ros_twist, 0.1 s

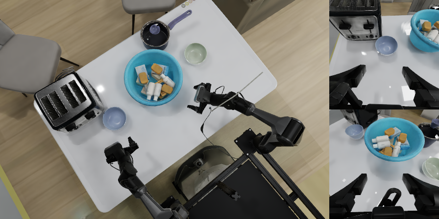R 407 -122 169, 56 38 -74, 56 -83 -1, 87. L 438 307 168, 65 -11 -75, -17 -98 0, 87. Camera 299 137 1258, 13 -10 -99, -61 -80 0

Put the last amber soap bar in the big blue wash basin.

finished: true
